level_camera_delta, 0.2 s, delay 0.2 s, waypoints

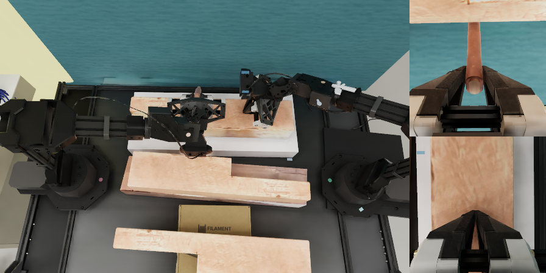R 125 760 373, -50 87 4, 4 -3 100, 0. L -23 696 385, 0 65 76, -100 -2 1, 18. Camera 915, 0 94 35, 100 0 0

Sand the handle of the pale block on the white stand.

R502516496497499495500 L430490500498499498482
